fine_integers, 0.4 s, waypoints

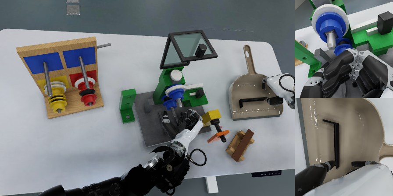R 475 -429 67, 25 6 -97, 96 10 25, 31, tips -34 98 197, -38 153 215, -44 110 161, -64 116 153, -85 122 146. L 380 -36 90, 80 23 -56, 6 -95 -31, 61, tips 39 96 193, 41 186 204, 46 120 151, 68 124 144, 89 128 137. Camera 146 195 762, 39 -19 -90, -7 -98 18
47479,-42887,6744,19944,22131,3155,3068,-3351,9769,19683,-3768,15310,21535,-4362,11016,16072,-6435,11571,15280,-8507,12152,14577,37967,-3556,8992,-25331,1266,-12719,6102,3890,9568,19277,4123,18634,20409,4621,11961,15143,6756,12422,14410,8857,12785,13674

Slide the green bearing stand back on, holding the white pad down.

47478,-42889,6739,19931,22146,3148,3231,-3343,9845,19640,-3768,15308,21535,-4361,11016,16071,-6435,11571,15280,-8507,12152,14577,36303,-2069,11089,-25263,1324,-12682,6724,3890,9568,19277,4123,18634,20409,4621,11961,15142,6756,12422,14410,8854,12784,13667
